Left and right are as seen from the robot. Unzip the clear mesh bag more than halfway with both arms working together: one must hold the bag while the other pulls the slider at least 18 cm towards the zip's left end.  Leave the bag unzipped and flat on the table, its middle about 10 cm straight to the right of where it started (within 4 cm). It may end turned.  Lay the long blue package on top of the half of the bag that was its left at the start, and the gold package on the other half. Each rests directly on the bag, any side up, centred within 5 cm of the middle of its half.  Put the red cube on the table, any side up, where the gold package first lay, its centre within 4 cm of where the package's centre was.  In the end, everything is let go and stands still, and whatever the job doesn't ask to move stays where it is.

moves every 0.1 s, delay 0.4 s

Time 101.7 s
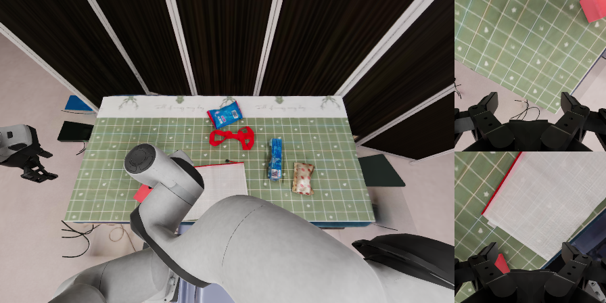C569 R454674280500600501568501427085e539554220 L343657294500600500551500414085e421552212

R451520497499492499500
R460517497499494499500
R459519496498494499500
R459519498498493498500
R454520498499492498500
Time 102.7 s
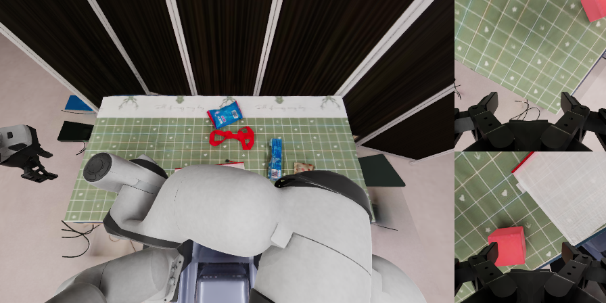C569 R424683277498600500582502443085e524565240 L343658294500600500551500414085e420552214

R474525500500496498500
R483524502500498498500
R490523503
R493520503
R493518503
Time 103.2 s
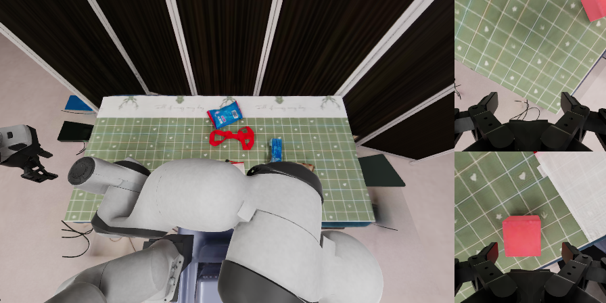C569 R412688276498600500587501450085e516572246 L342658294500600500551500414085e420552214

R492516502
R492516501
R491517501
R492515501
R493513501
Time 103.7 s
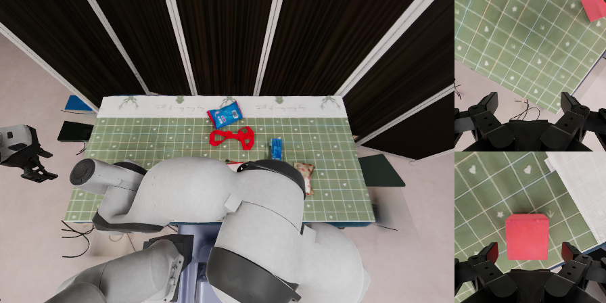C569 R410694276500600499588500452085e512577248 L342658294500600500551500414085e420552214

R494510502
R494508502
R494508502
R494508502
R495508501
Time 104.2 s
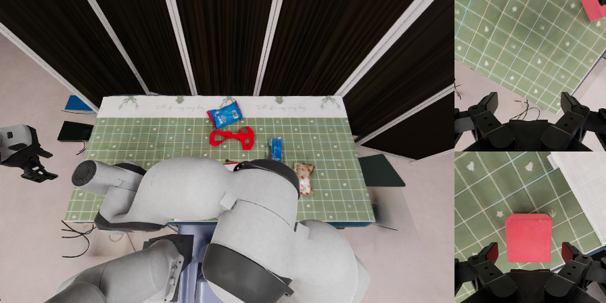C569 R409696276500600499588499452085e511578249 L342658294500600500551500414085e420552214

R495508501
R495508501
R495508501
R495508501
R495507501
R496506501
R498503501
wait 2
R500498501
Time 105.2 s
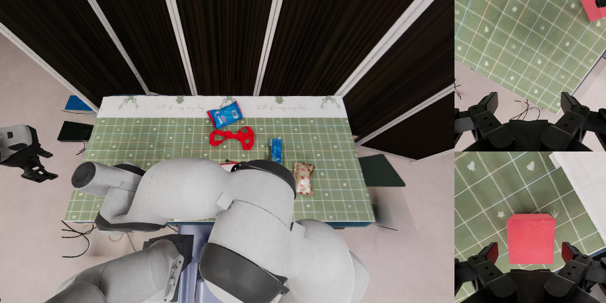C569 R408698276500600500587500452085e510579249 L342658294500600500551500414085e420552214

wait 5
R503506499
R504512499500499500500
R504519498
R504523498
R504523497
R504520497
R503516497
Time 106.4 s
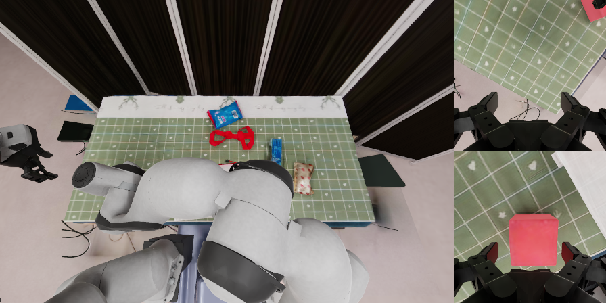C569 R408699277500600500587500452085e509581250 L342658294500600500551500414085e420552214

R503511498
R503510498
R502510498
R502510498
R502509498
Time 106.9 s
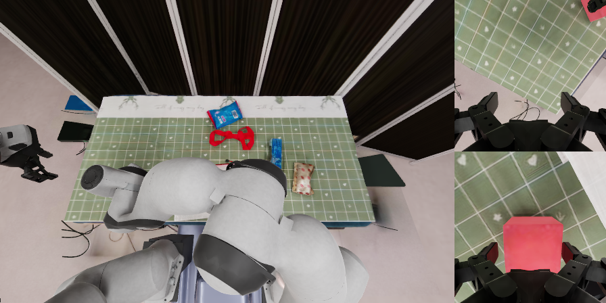C569 R408706277500600500588500452085e507584251 L342658294500600500551500414085e420552214

R502506499
R502504499
R502503499
R502502499
R502502499
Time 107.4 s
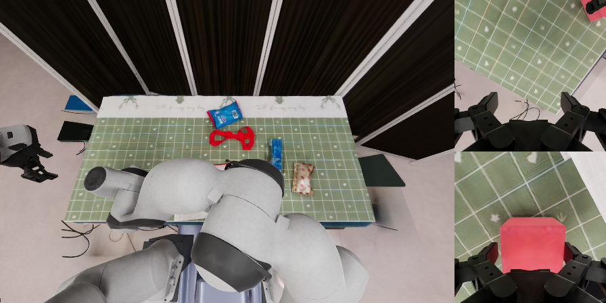C569 R408709276500600500588500452085e506585252 L342658294500600500551500414085e420552214

R502502499500500500460
R502502499500500500460
R502502499500500500460
R502502499500500500460
R502502499500500500460
R502502499500500500460
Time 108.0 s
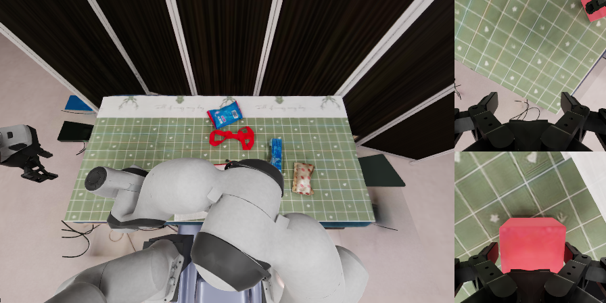C569 R408709276500600500588500452076e506585252 L342658294500600500551500414085e420552214

R502502499500500500460
R502502499
R502502499
R502501499
R502501499
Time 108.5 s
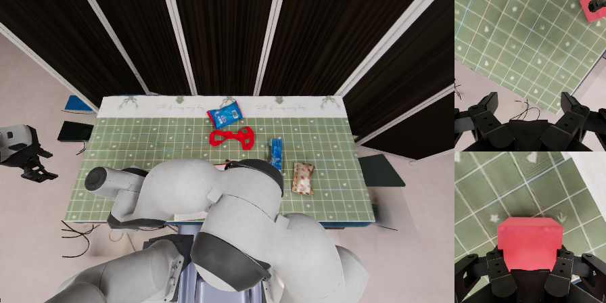C569 R408709276500600500588500452056e506585252 L342658294500600500551500414085e420552214

R502501499
R502501499
R502501499
R502500499
R502500499
R502500499
R502500499
R502500499
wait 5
R502485499
R502470499
R502467499
R509457500 L514502502500498500500
R517451501 L528505504499496500500
R521454501 L534506504499496500500
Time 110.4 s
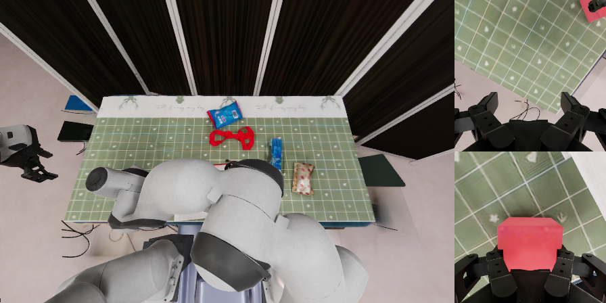C569 R409709276500600500588500452056e507584251 L342658294500600500551500414085e420552214

R533464502498498500490 L541507504499495501500
R542475502498497500490 L544507502499495501500
R549484502497496500490 L546507502500494502500
R539488501498496501490 L536506500500496503500
R539488501498496502490 L537506500500496503500
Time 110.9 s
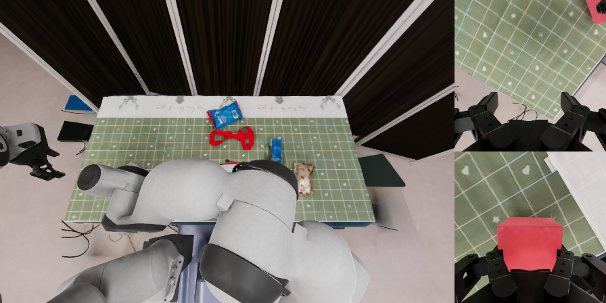C569 R412699277501600502587500451056e511578249 L349659296501600499554499416085e421552213

R539487500498496503490 L538507501499496504500
R542487500498496503490 L542508502499495504500
R534486501499497503490 L534506502499496504500
R536486502500497503490 L535507502499496504500
R537486502500496503490 L536507501499496504500
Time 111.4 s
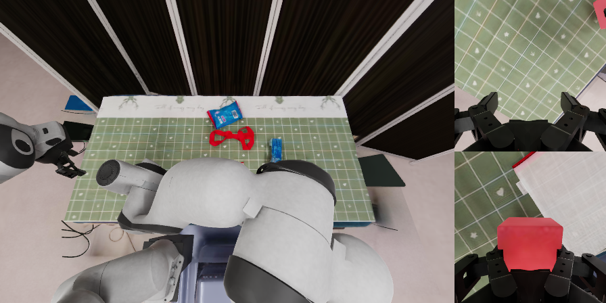C569 R428697279503600501588498453056e520570245 L364662298503600499559498419085e425552208

R542487502499496503490 L541508502499495504500
R534487502499496502490 L534506501499496504500
R535487503500496502490 L536506502499496504500
R536487503500496503490 L537506503500496504500
R540487503500496503490 L542507504500495504500
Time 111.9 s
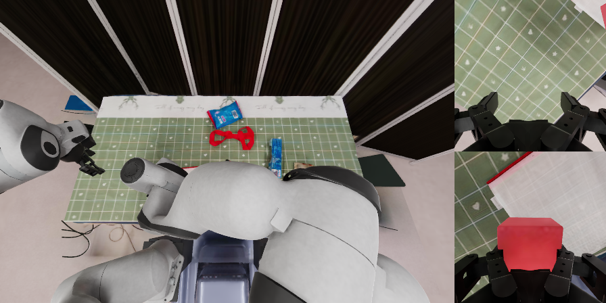C569 R441697279502600500589498454056e527564242 L377664299502600498563497423085e427552205

R532487503501496503490 L535506503500496503500
R535487504501496502490 L537506503500496502500
R535487504501496503490 L539507504500495502500
R539488504501496503490 L545508505501494501500
R532488504501496503490 L539506505501495501500
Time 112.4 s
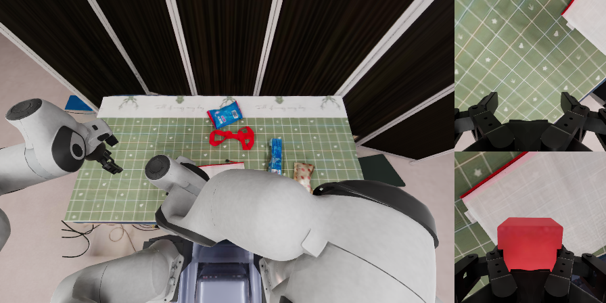C569 R459696280502600499590497457056e534559235 L393667301500600496568497427085e430552203

R534488505502496502490 L541506505501496501500
R536488505502496502490 L542506505501495500500
R540489506502496502490 L546507506501494500500
R532489507502496502490 L538507505501495500500
R534489508502496502490 L540508505500495501500
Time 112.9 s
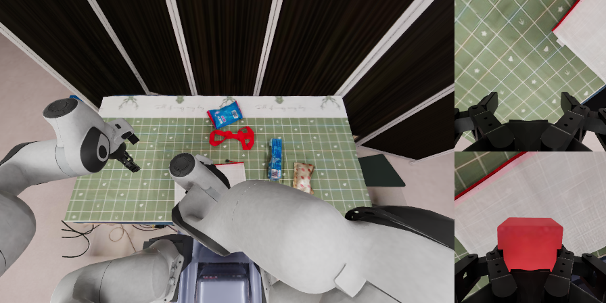C569 R474696281502600498591497459056e539555227 L407670303498600494572498431085e431552203

R535489508502496503490 L541509506500495500500
R540490508502496503490 L547510507500494500500
R532490508502496502490 L539510507500495500500
R534489508502496502490 L540512507499495500500
R535489508502496502490 L542514508499495500500
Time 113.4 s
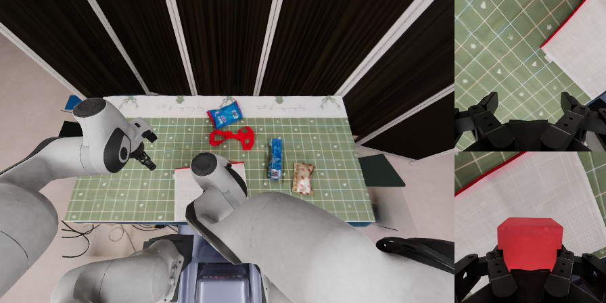C569 R488696282503600498592497460056e543553220 L421671304498600494576498435085e433552203

R539490509502496503490 L547515510498494500500
R532490508502496503490 L540513510498495500500
R533490509503496503490 L542513512498495500500
R535490509503496502490 L544512514499495500500
R539490509502496502490 L548513514499494500500
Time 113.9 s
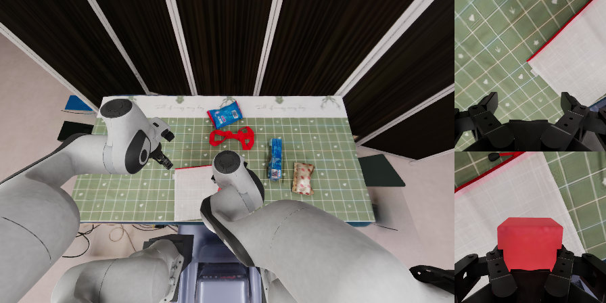C569 R503696283503600498593497462056e546552214 L435673305497600495580499440085e434552205

R532490508502496502490 L541512512498495499500
R534490509502496502490 L544512512498495499500
R536490509502495502490 L545513513498495499500
R541490510503495502490 L550513514498494499500
R534490510503496502490 L543512512498495499500
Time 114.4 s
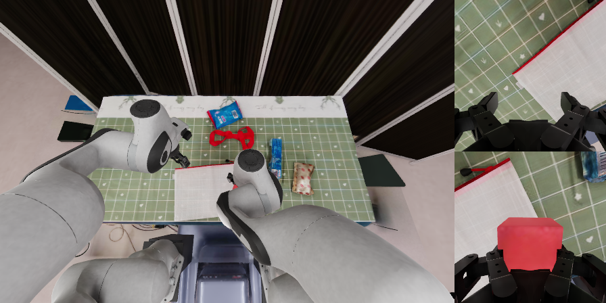C569 R518696284502600498593497464056e549551209 L449676306496600494583500444085e436551210

R536490510503496501490 L545513512498495499500
R538491511503495501490 L547514512498494500500
R543491512503494500490 L551514513498494500500
R536491511503495500490 L544513512498495500500
R538491511503495500490 L545513512498496500500
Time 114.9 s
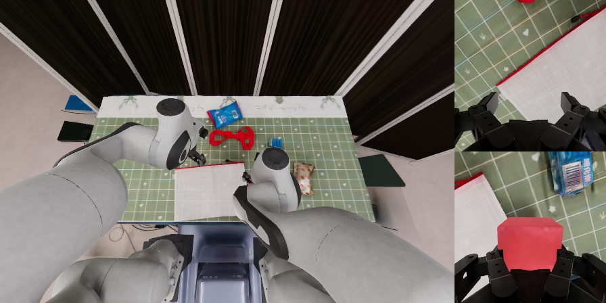C569 R533695285501600497594498465056e551551206 L463678308497600493586499449085e437552217

R540491511503494500490 L545514513498495500500
R545491512503494500490 L549515514499495501500
R538491511503495500490 L541514512499496501500
R539491511503495500490 L542514513499496502500
R541491512503495500490 L542515514499496502500
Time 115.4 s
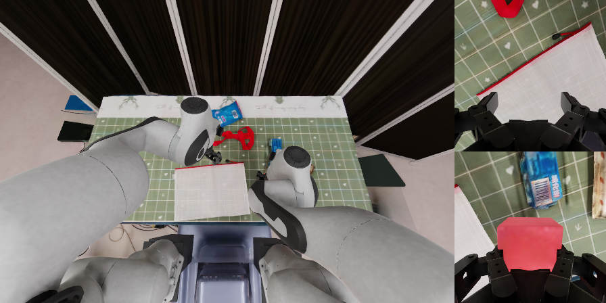C569 R545695286501600497594499467056e553551205 L477681309498600491589498454085e439552224

R546491513502494500490 L546515515499495503500
R539491513502495500490 L539514513499497503500
R541492514502495500490 L541515513499497503500
R543492517502495500490 L542516512499496503500
R549492518502495500490 L546516513499496504500
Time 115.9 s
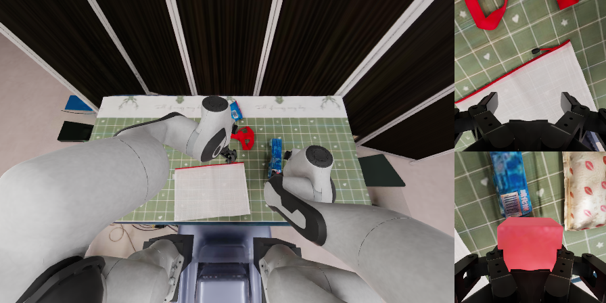C569 R561695287500600498595499470056e555551205 L493683311500599489592496461085e442555233

R542494518501495500490 L538515511499497504500
R544496518501495499490 L540515511499497504500
R547498518500495499490 L541516512499496504500
R552499518499494499490 L545516513499495504500
R545499517499495499490 L537515512499496504500
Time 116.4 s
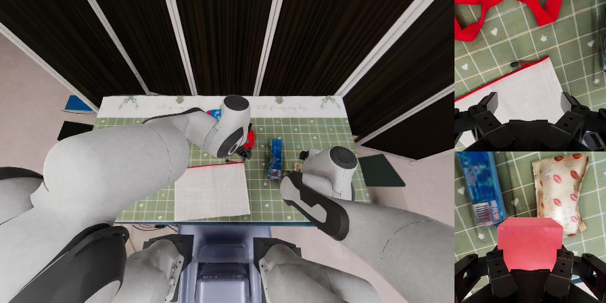C569 R575694287499600500596500472056e558551205 L508686314500599489594496467085e446558242

R548500517499495499490 L539516513499497504500
R550500517499495499490 L539518514499496505500
R555499517499494499490 L543518515499496505500
R548499516499495499490 L536517513500496505500
R549500516499495499490 L538518514500496505500
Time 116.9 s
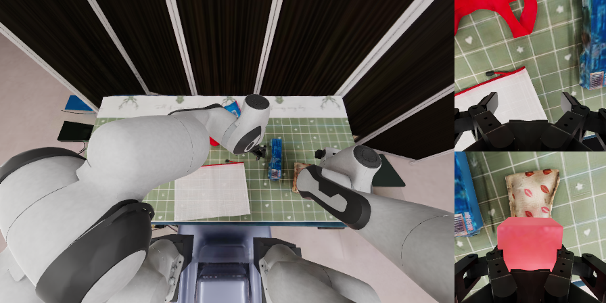C569 R588693288499600501596501474056e560551208 L522688315501599487596495472085e450563250

R549501516499495499490 L540519514500496505500
R553502516499495500490 L544519516500496505500
R545502515499496500490 L535518515501497505500
R537510515499496500490 L537522515501496506500
R527516515499497501490 L536524514501496506500
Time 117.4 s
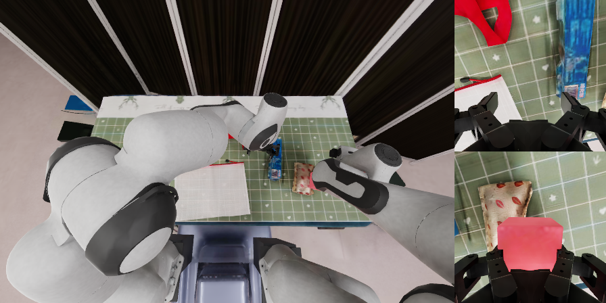C569 R603693290500600501597500476056e563552214 L536690316502599485597495478085e457569257

R521520515499497501490 L535524514501495506500
R520520515500497500490 L533523514502496505500
R517520514 L524526513502498505500
R515518514 L515527512503499505500
R513515514 L508528511503500506500
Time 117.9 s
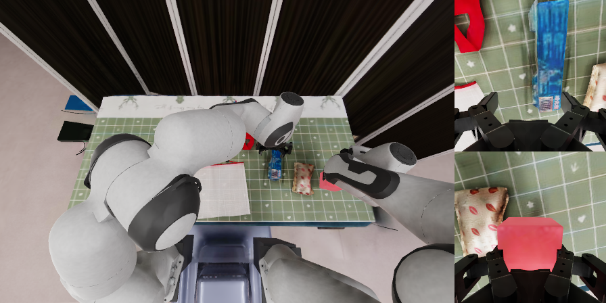C569 R615696290500600500598500478056e567553222 L551693318502599483599495484085e465578262

R511513515 L504526510503500506500
R510510515 L503523509503500505500
R509509516 L503521508503500505500
R509509516 L503520508503500505500
R509509515 L504520507504500505500
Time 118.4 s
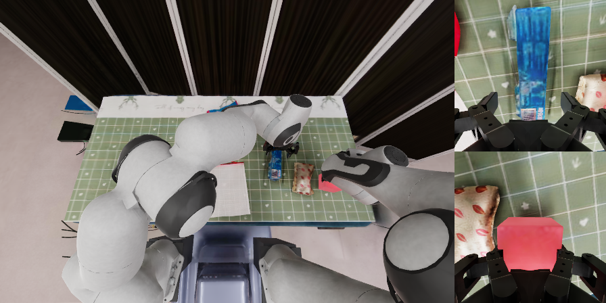C569 R617703290500600499598499478056e570555230 L559699320502598482599495487085e471585266

R509508515 L504519507504500505500
R509506515 L503517507504501505500
R509504515 L502515507504501504500
R509502515 L501513508504501504500
R509501515501497500490 L500513508504501504500
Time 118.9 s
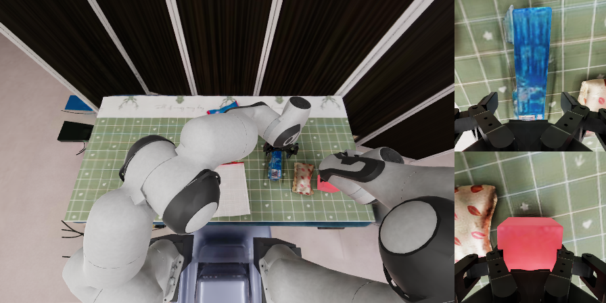C569 R617706290500600499598499478056e570557233 L560702320502598481599496488085e472588267

R509500515501497500490 L500512508504501504500
R509500515501497500490 L500512507504501504500
R509501515501497500490 L501512507504501504500
R509501515 L501512507504501504500
R508501515 L501512507504501504500
R508501514 L501513507504501504500
R508501514 L500513507504501504500
R508501514 L501512506503500504500
R508501514 L501510505503500503500
R508501514 L501508505503500503500
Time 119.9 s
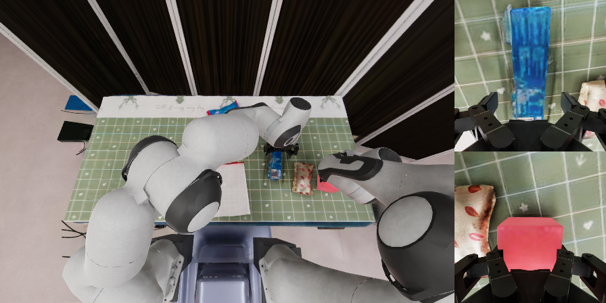C569 R618707290501600499598499478056e571557235 L560703320501598482599496487085e473589267

R508501513 L501507505503500503500
R506502509 L501507505503500503500
R503501504 L500507505503500503500
L500507504502500503500
L500508504502500503500
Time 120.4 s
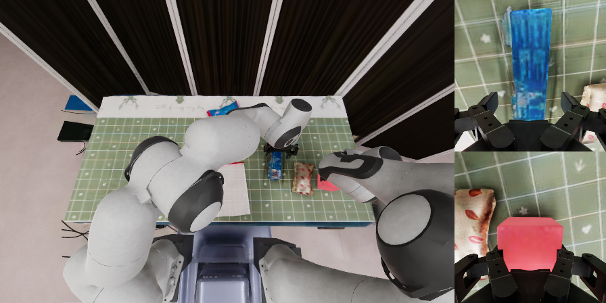C569 R619707292501600499598499480056e571557235 L560705321500598482599497487085e473590267

L500508504502500503500
L500508504502500503500
L500507504502500503500
L500507504502500503500
L500507503502500503500
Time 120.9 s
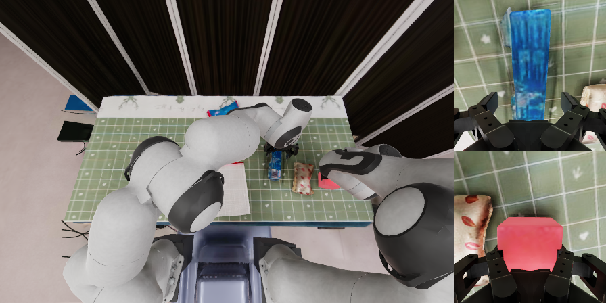C569 R620708294501600499598499481056e572558238 L561704321500598483599497487085e474590267

L500506502
L499505502
L499504502
L499504503
L499504503
L499504502
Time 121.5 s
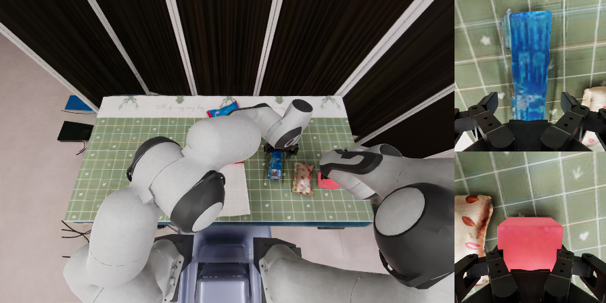C569 R620708294501600499598499481056e572558238 L561705321500599483599498487085e474591267

L499504502
L499504502
L499504502
L499504502
L500503501
L500502501
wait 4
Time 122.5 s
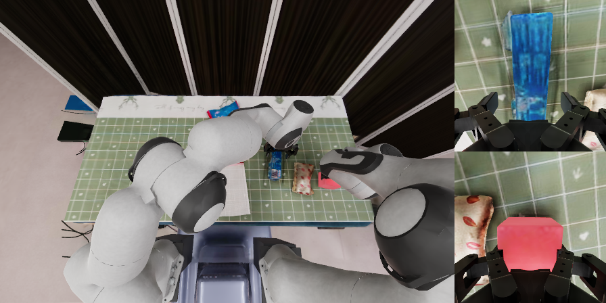C569 R620708294501600499598499481056e572558237 L561706322498599485599500487085e475591267

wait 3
L502503496500495499500
L505507492500490499500
L506512491500490499500
L506515492500493499500
L504516493500495498500
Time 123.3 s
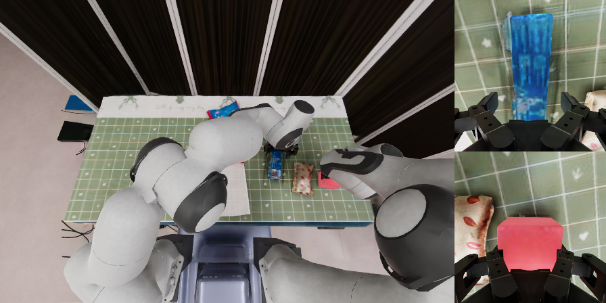C569 R620707294501600499598499481056e572558237 L561706322497599485599501488085e475592267

L503515495500497498500
L502512497500497498500
L501510497500498498500
L502510498
L502509498
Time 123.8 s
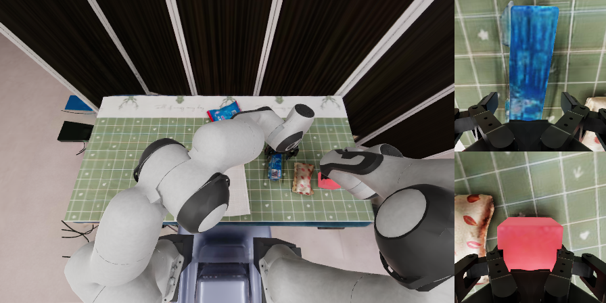C569 R620708294500600499598500481056e572558237 L562710320497599485600502496085e477593267

L503507498
L503505498
L503502498
L503501499
L503501499
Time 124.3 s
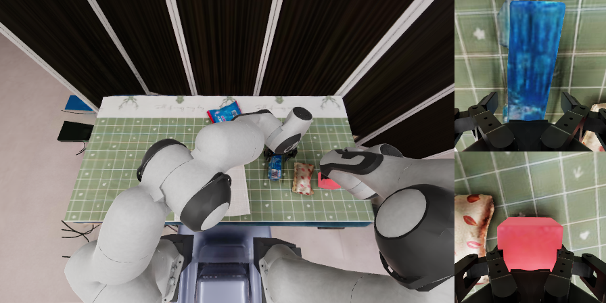C569 R620708294500600499598500481056e572558237 L561714320497599484600502497085e477595268

L503501499
L503501499500499497460
L503500499500499497460
L502501498500499498460
L501501497499499498460
L501501497499499498460
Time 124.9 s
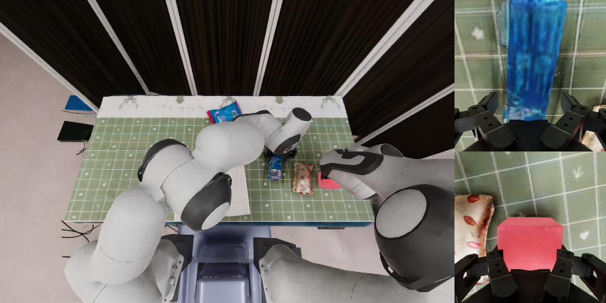C569 R620707294500600499598499481056e572558237 L561714320497599484600502497085e477595268

L501501496499499498460
L501501496499499498460
L501501496499499498460
L501501496499499498460
L501501496
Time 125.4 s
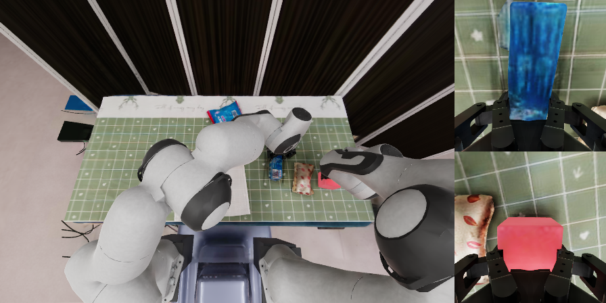C569 R620707294500600499598499481056e572558237 L562714320498599485600502497042e477595268

L501501496
L501501496
L500501496
L499501496
L499501496
L498501496
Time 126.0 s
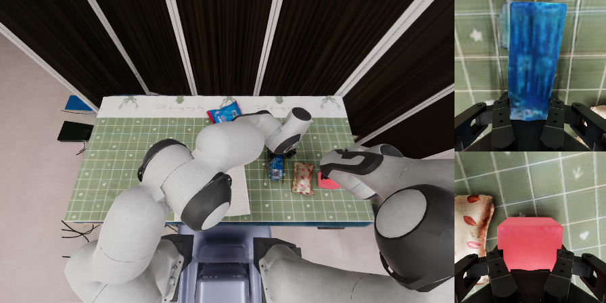C569 R620707294501600499598499481056e572558237 L562714320499599485600501498042e477595268

L498501497
L498501497
L498501497
L498501497
L498501497
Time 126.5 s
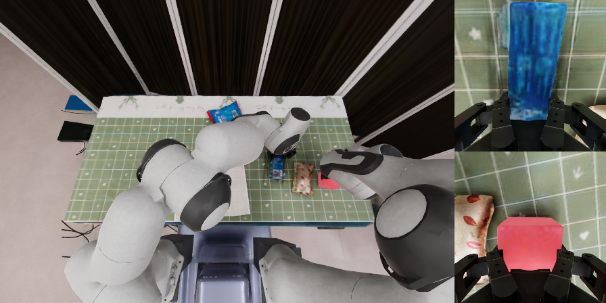C569 R620707294501600499598499481056e572558237 L563714320501599485600499499042e477595268

L498501497
L498501497
L498501497
L498501498
L498501498
L498501498
L498501499
L499501499
L499501499
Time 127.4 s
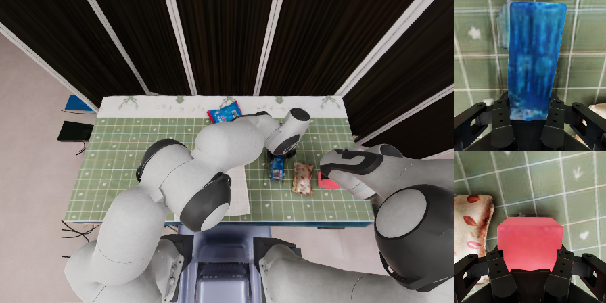C569 R620707294501600499598499481056e572558237 L563714320501599485600499498042e477594267

L499501499
L499501499
L499501499
L499501499
L499501499
L499485499
L498469499
L485456494
L473445491
L460451489501499501490
L450462487
L445474485502498501490
L458483490
L460487489502498499490
L462487489502498498490
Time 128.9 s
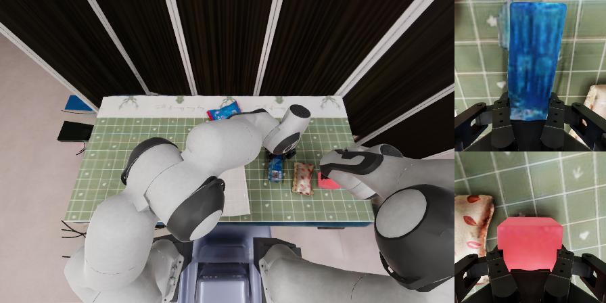C569 R620707294501600499598499481056e572558237 L557705316500599483600500498042e473586264

L459487489502498498490
L467485493503499498490
L465484493503499498490
L464483492503499498490
L461484490503499498490
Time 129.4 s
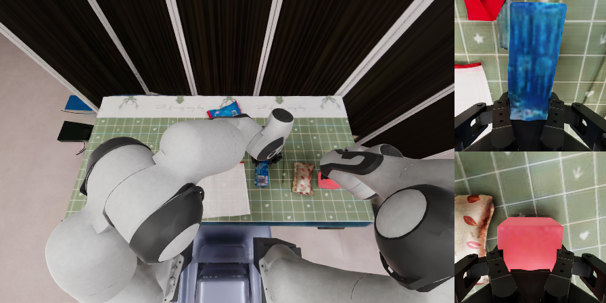C569 R620707294501600499598499481056e572558237 L540704309498598482600502501042e465575258

L468484493503499498490
L467484492503499499490
L465484492504499499490
L462485490504499498490
L469485494504500498490
